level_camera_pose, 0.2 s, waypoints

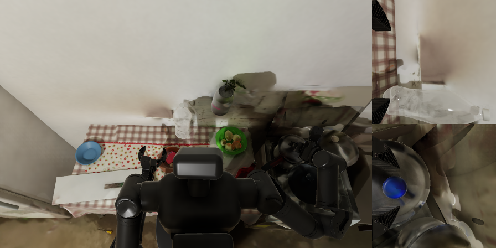R 627 1163 499, 26 84 48, 88 0 -47, 64. L -194 1221 526, 12 27 96, 99 -1 -12, 105. Camera 1399, -1 87 49, 100 1 0
R657791375526584548588500453064 L451805382512527596599499488105

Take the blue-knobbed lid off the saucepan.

R657792376526584548588500453060
